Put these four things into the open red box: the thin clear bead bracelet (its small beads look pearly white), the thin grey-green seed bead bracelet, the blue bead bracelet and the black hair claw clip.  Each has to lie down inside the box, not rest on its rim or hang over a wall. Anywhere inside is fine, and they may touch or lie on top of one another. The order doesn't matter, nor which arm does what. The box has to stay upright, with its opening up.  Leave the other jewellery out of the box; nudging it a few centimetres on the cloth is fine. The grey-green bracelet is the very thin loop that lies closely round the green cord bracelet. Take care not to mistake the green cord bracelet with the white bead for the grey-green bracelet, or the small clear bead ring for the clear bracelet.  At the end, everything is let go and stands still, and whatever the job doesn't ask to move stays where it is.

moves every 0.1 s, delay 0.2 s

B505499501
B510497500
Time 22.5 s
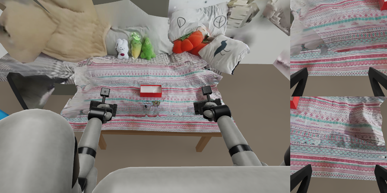C546 R580654379513566574598478503089e571600263 L439655377486567573598522498089e451600261

B514496500
B517494500
B518493500
B518493500
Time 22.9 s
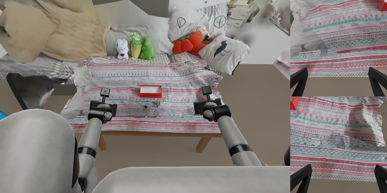C547 R585657382513566574598478502089e575603265 L443658380487567573598522498089e455603264

B519493500
B519493500
B519493500
B519493500
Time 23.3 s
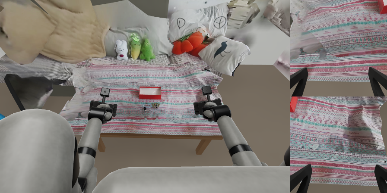C546 R583658386513566574598478502089e573604269 L442659384487567573598522498089e453604268

B518493500
B518494500
B518494500
B518494500
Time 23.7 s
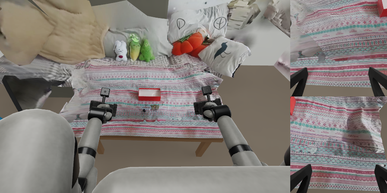C546 R585657386513566574598478503089e575603269 L443658383486567573598522498089e455603267

B519493500
B519493500
B519493500
B519493500
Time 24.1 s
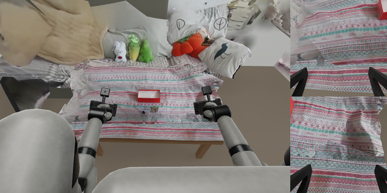C546 R584657383514566574598478502089e574603266 L443658382487567573597522497089e454603265

B518493500
B518493500
B518493500
B518493500
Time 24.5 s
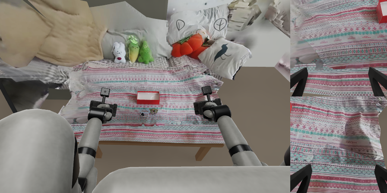C546 R582656385513566574598478502089e572601268 L440657383487567573598522498089e452602266

B519493500
B519494500
B519494500
B519494500
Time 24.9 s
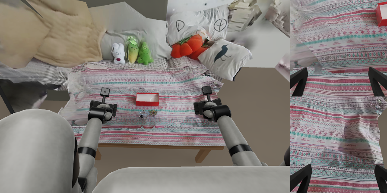C546 R585659386512566574598478503089e576604269 L443660382486567573598522499089e456605266

B518493500
B518493500
B518493500
B518493500
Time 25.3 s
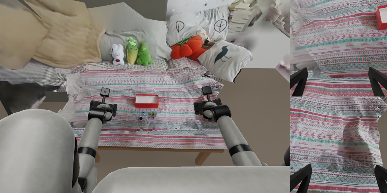C546 R583656385514566574598478501089e572602268 L441657384487567573597522497089e452602267

B519493500
B519493500
B519493500
B518493500
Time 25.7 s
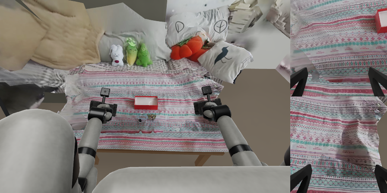C546 R583657388512566574597478504089e575603271 L441658384485567573598522499089e455603268

B518493500
B518494500
B518494500
B519494500
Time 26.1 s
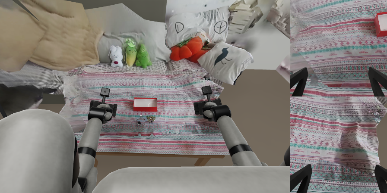C545 R582659389513566574598478503089e573605272 L441660386486567573598522498089e453605270

B519493500
B519493500
B519493500
B518493500
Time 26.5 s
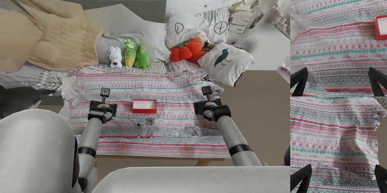C546 R583661387513566574598478503089e574607270 L441662384486567573598522499089e453607267

B518493500
B518493500
B518493500
B519493500
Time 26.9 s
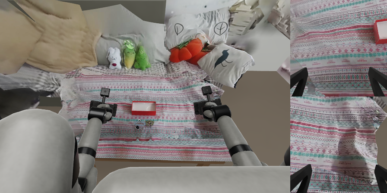C547 R583658385513566574598478503089e574604268 L441659382486567573598522498089e454604266

B519493500
B519494500
B518494500
B518494500
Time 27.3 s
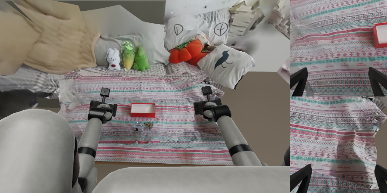C546 R586660388513566574598478502089e575606271 L444661387487567573598522497089e455606270

B518493500
B518493500
B519493500
B519493500
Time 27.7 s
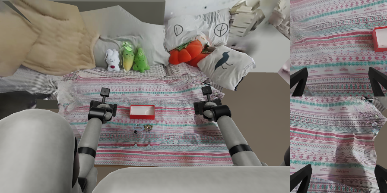C547 R581659384513566574598478503089e572605267 L439660381486567573598522498089e452605265

B519493500
B519493500
B518493500
B518493500
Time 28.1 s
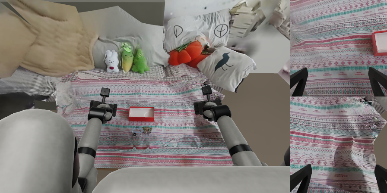C546 R584657385513566574598478503089e575603268 L442658382486567573598522498089e455603266

B518493500
B518493500
B519494500
B519494500
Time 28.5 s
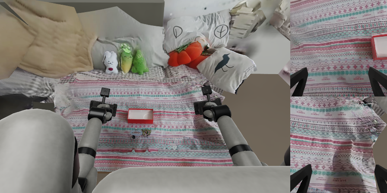C547 R584659383513566574598478502089e574605266 L443660381487567573598522498089e454605265

B519494500
B519493500
B518493500
B518493500
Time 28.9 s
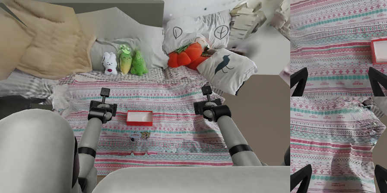C546 R582651386514566574598478501089e571597269 L441653385487567573597522497089e451598268

B518493500
B518493500
B519493500
B519493500
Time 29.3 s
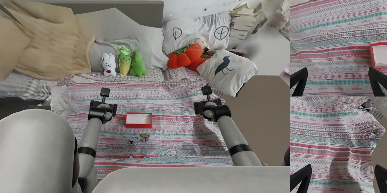C547 R585658384513566574598478502089e575604267 L443659382487567573598522497089e455604266

B519493500
B519493500
B518494500
B518494500
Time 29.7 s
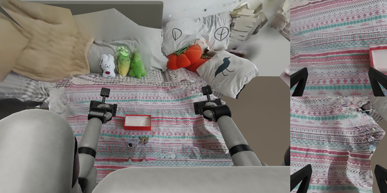C546 R585657381513566574598478502089e575603264 L443658379486567573598522498089e455603262

B518494500
B518493500
B519493500
B519493500
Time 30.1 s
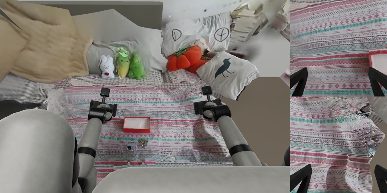C546 R585657385513566574598478502089e575603268 L443658383486567573598522498089e455603267

B519493500
B519493500
B518493500
B518493500
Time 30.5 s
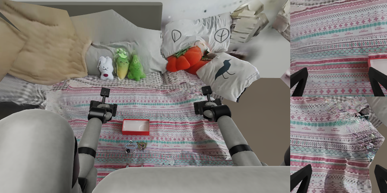C546 R584658385513566574598478502089e574604268 L443659384487567573598522498089e454605267

B518493500
B518493500
B519494500
B519494500
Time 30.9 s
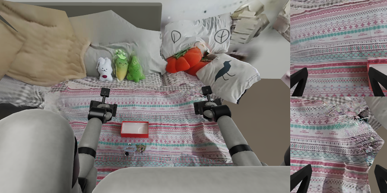C546 R581658384514566574598478502089e571603267 L439659382487567573597522497089e450604266

B519494500
B519493500
B518493500
B518493500
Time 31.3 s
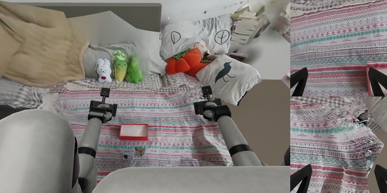C546 R583657386513566574598478502089e573602269 L441658384487567573598522498089e452603268

B518493500
B518493500
B519493500
B519493500
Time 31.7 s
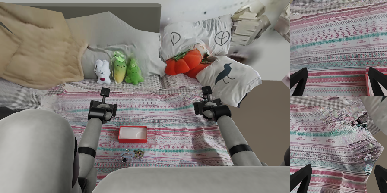C546 R585658386513566574598478502089e575604269 L443659384487567573598522498089e455604268

B519493500
B519493500
B518493500
B518494500
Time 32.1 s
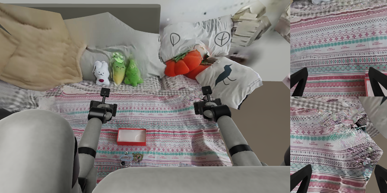C547 R587660384513566574598478503089e578605267 L445661381486567573598522498089e457606265

B518494500
B518494500
B519493500
B519493500
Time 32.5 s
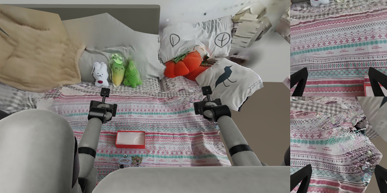C546 R581653384513566574598478502089e571599267 L439654382487567573598522498089e451599265

B519493500
B519493500
B518493500
B518493500
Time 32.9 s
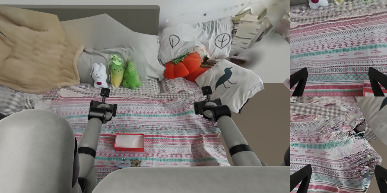C546 R584658385514566574598478501089e573604268 L442659385487567573597522497089e453604268

B518493500
B518493500
B519493500
B519494500
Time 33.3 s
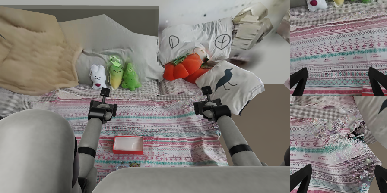C546 R584662383513566574598478502089e574607266 L442663381487567573598522498089e454608264

B519494500
B519494500
B518493500
B518493500
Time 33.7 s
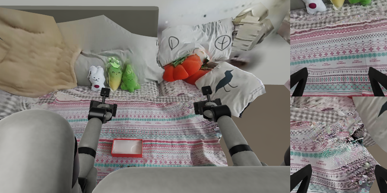C547 R580660383513566574598478503089e571606266 L439661380486567573598522498089e451606264

B518493500
B514495500
B509496500
B505498500
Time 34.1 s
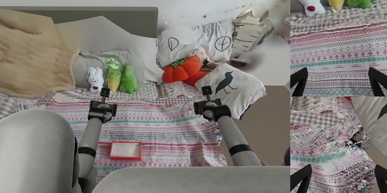C546 R586658382514566574598478501089e576604265 L445659381487567573597522497089e455604265

hold
hold
hold
hold
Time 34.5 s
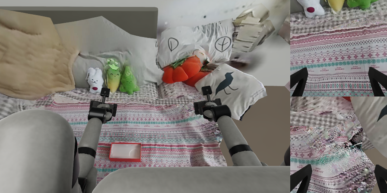C546 R586658382514566574598478501089e575604265 L445659381487567573597522497089e455604264

L505505487496504501493
L510511474492508503493
L512518464489510503486
L511521461488510503490
L509515469490509503495
L510513471491509503490
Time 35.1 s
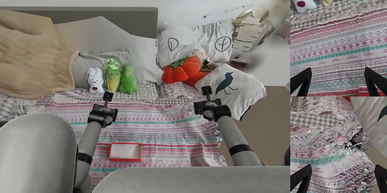C546 R582656385513566574598478503089e574602268 L445660373490573568596525487074e449603260

L511514468490510503490
L510514469490509503494
L508515468490509503490
L509514467490510503490
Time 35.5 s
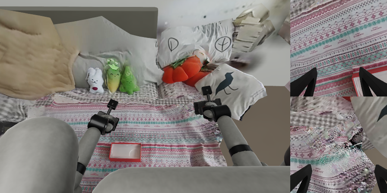C546 R582656385513566574598478503089e574602268 L450665361496581559592525471061e443601254

L508513470491509503495
L508514469490508504490
L509513467490509504490
L509512471491509503495
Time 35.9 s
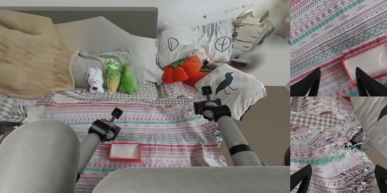C546 R582656385513566574598478503089e574602268 L454670350499588548587524457049e438599251

L506512471491509503491
L508513467490510504490
L508510472491508503494
L506508475492508503490
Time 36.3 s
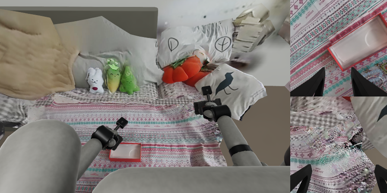C546 R582656385513566574598478503089e574602268 L459675337502593536580521444034e434596249

L505507478493508504490
L506508478493507503495
L503506484494505502500
L501504488495505502493
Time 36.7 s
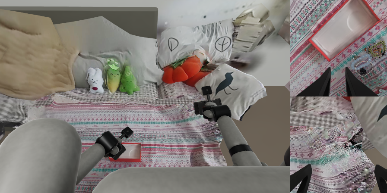C546 R582656385512566574598478503089e574602268 L464679326502597525572516433021e431594250

L499504489496504503493
L499505489496503502495
L499505490497502502500
L497504492497502502500
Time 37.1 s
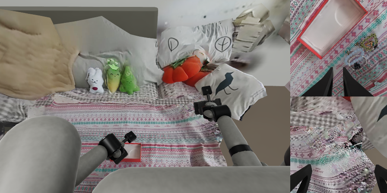C546 R582656385512566574598478503089e574602268 L466680322502598520568513428014e430592251

L498504492497502502500
L498504492497502502500
L498504492497502502500
L497503494
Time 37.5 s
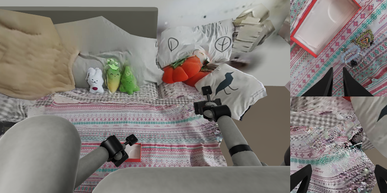C546 R582656385512566574598478503089e574602268 L467682319501599516566512425014e430592251

L496501498
L496501499
L496501498
L497502498
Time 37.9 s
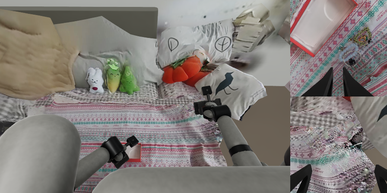C546 R582656385513566574598478503089e574602268 L467682318501599515565511424014e430592252

L497502498
L498501498
hold
hold
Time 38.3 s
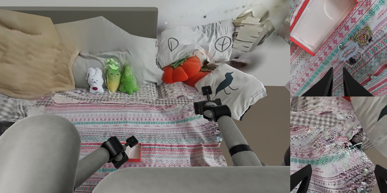C546 R582656385513566574598478503089e574602268 L467682317500599514564511424014e430591252

hold
hold
L501511493499495499500
L501521486497490499500
L503531478495486499500
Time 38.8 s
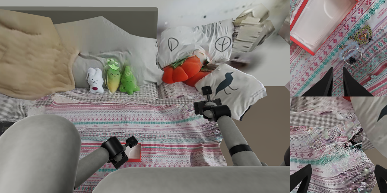C546 R582656385513566574598478503089e574602268 L466683317500599514565511425014e431592251

L508532476495485498500
L507524483497489498500
L506524483497489498500
L505527483497486498500
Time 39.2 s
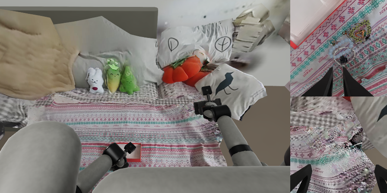C546 R582656385513566574598478503089e574602268 L466693309498600508576506435014e437598247

L506523484497488498500
L509520485498490498500
L506519491499491499500
L504518492499492499500
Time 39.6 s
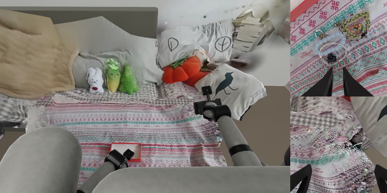C546 R582656385512566574598478503089e574602268 L466702303498600502585502448014e445603243

L506514493499493498500
L504512497500495499500
L503511500
L503509501
